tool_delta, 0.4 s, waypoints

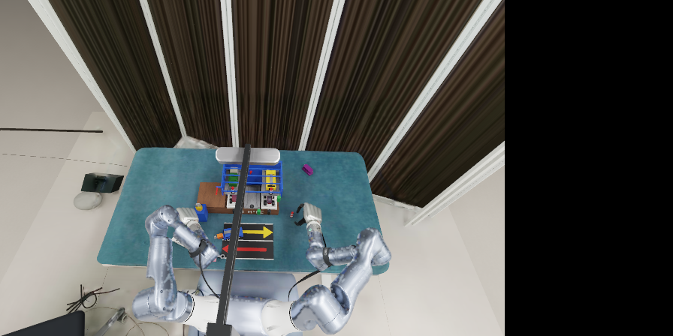R 211 1147 508, -72 67 20, 26 -1 97, 46, tips -24 92 114, -39 129 134, -34 77 77, -48 82 64, -65 80 58. L -303 1143 462, -27 96 -11, -28 2 96, 67, tips -4 86 129, 11 140 149, 13 82 72, 32 78 72, 49 80 66. Camera 1273, 0 82 57, 100 0 0

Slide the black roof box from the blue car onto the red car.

R500500500500500500505t500501499i500500500 L588525536513499449485t500500500
